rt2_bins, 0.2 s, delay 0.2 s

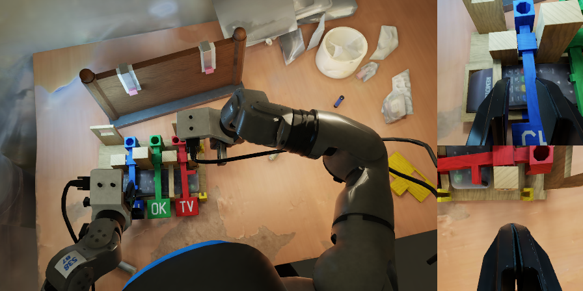R 294 -95 86, 11 30 -95, 94 -34 0, 0. L 297 94 69, 71 -26 -66, -39 -92 -5, 22. Camera 90 -14 687, 32 -14 -94, -40 -92 0

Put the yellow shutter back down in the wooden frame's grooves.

0 124 122 142 127 127 130 113 127 133 129 134 130 116 160
